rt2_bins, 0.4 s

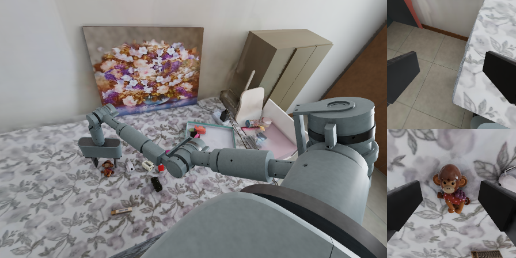R 634 -180 49, 4 2 -100, -67 -74 -4, 79. L 526 399 109, 69 0 -73, 0 -100 0, 88. Base. Head -48 52. Camera 106 -43 862, 37 -56 -74, -72 -67 15

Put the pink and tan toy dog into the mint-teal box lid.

0 127 130 112 128 128 127 26 128 128 128 128 128 128 3 128 128 128 128 128
